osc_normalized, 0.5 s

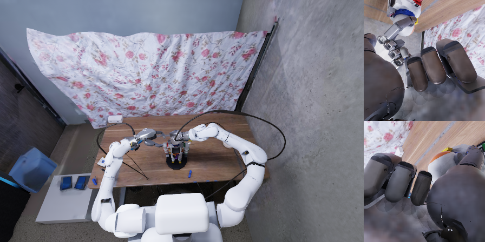R 537 10 315, 69 0 -73, -5 -100 -5, 83, tips -56 -109 237, -59 -206 243, -20 -140 138, -1 -142 133, 16 -149 128. L 470 105 385, -4 -58 -81, 95 -27 14, 46, tips -89 135 214, -89 194 219, -43 152 124, -25 150 119, -8 162 111. Camera -118 13 1284, 65 -4 -76, -6 -100 1

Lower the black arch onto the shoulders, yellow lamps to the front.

[-0.070, -0.017, 0.145, 0.012, 0.022, -0.010, -0.83, 0.000, 0.000, 0.000, 0.000, 0.000, 0.000, 0.000, 0.000, 0.000, 0.000, 0.000, 0.000, 0.000, 0.000, 0.000, -0.040, 0.149, -0.088, 0.080, -0.057, 0.145, 0.00, 0.000, 0.000, 0.000, 0.000, 0.000, 0.000, 0.000, 0.000, 0.000, 0.000, 0.000, 0.000, 0.000, 0.000, 0.000]
